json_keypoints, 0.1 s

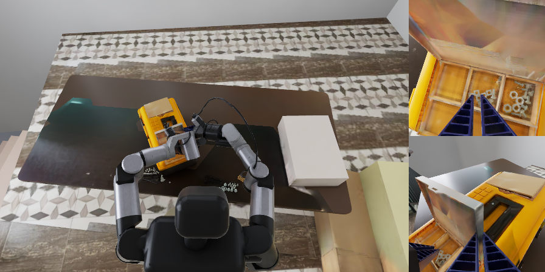R 603 88 283, 33 89 -30, 92 -38 -11, 8. L 523 145 226, 43 40 -81, 62 -79 -6, 11. Camera -93 -38 1390, 51 1 -86, 0 -100 -1
{"right": {"points": [562.4, -18.6, 319.4, 589.8, 93.8, 284.6, 615.3, 83.1, 281.4]}, "left": {"points": [471.2, 97.5, 322.5, 533.0, 133.3, 224.8, 513.8, 157.7, 226.5]}}

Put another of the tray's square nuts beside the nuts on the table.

{"right": {"points": [562.3, -18.8, 319.4, 592.0, 92.6, 284.3, 613.0, 83.9, 281.7]}, "left": {"points": [473.4, 101.8, 308.6, 534.9, 138.2, 210.9, 516.1, 162.0, 212.7]}}
